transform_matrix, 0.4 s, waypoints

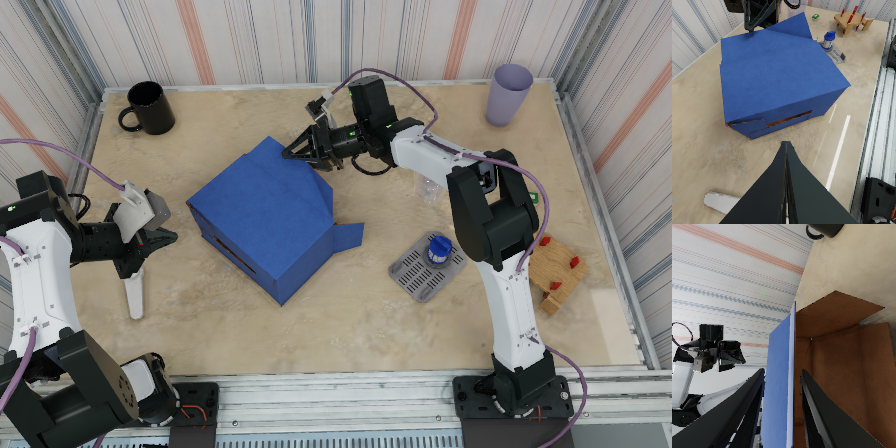R 415 76 169, -9 96 -27, 29 -24 -93, 34. L 227 266 207, 38 -67 -64, -87 -49 -1, 0. Camera -169 -2 936, 50 0 -87, -2 -100 -1
right matrix: 0.952 0.292 -0.088 0.415 0.161 -0.236 0.958 0.076 0.259 -0.927 -0.272 0.169; gripper: 0.034
left matrix: 0.309 -0.873 0.377 0.227 -0.562 -0.488 -0.668 0.266 0.767 -0.006 -0.641 0.207; gripper: 0.000

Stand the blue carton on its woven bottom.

right matrix: 0.958 0.270 -0.097 0.414 0.163 -0.231 0.959 0.093 0.236 -0.935 -0.265 0.157
left matrix: 0.310 -0.873 0.377 0.227 -0.563 -0.488 -0.667 0.266 0.766 -0.006 -0.642 0.207
